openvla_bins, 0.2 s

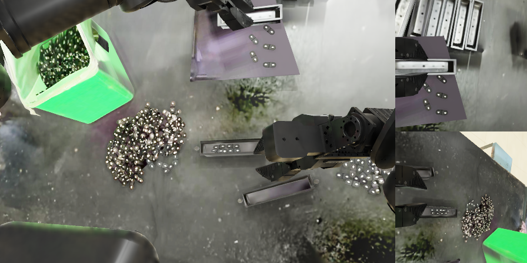R 118 50 808, -42 24 87, -11 -97 22, 25. L 93 -226 891, 54 17 82, -2 98 -19, 22. Camera 884, -27 -19 -94

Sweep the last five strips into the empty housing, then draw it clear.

141 138 120 126 126 119 86 128 128 129 128 128 128 0
